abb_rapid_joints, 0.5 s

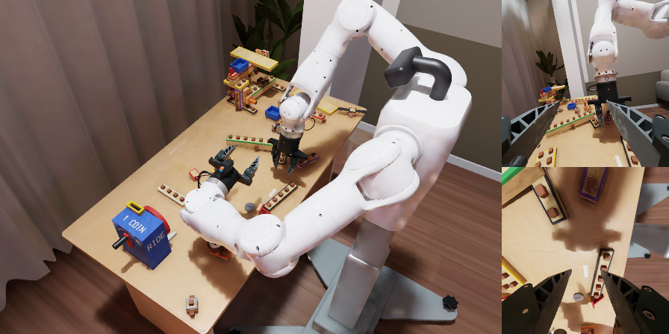R joints 28 -84 -62 -104 -83 -18 -11, 353 -26 74, 2 20 -98, -100 6 -1, 49. L joints 43 -36 -16 -71 -73 -36 -69, 424 102 219, 5 -100 7, -98 -6 -17, 77. Camera -79 816 1036, 39 -58 -71, -83 -56 0
T_ROB_R: MoveAbsJ [27.7,-83.9,-62.4,-104.4,-83.1,-18.2,-11.1], vmax, fine, tool0;
T_ROB_R: g_MoveTo 48.8;
T_ROB_L: MoveAbsJ [42.8,-35.8,-16.2,-71.5,-73.2,-36.0,-69.2], vmax, fine, tool0;
T_ROB_L: g_MoveTo 76.6;

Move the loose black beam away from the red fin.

T_ROB_R: MoveAbsJ [22.1,-84.3,-55.5,-108.5,-72.9,-19.5,3.3], vmax, fine, tool0;
T_ROB_R: g_MoveTo 49.2;
T_ROB_L: MoveAbsJ [42.8,-35.8,-16.1,-71.6,-73.2,-36.0,-69.2], vmax, fine, tool0;
T_ROB_L: g_MoveTo 77.0;
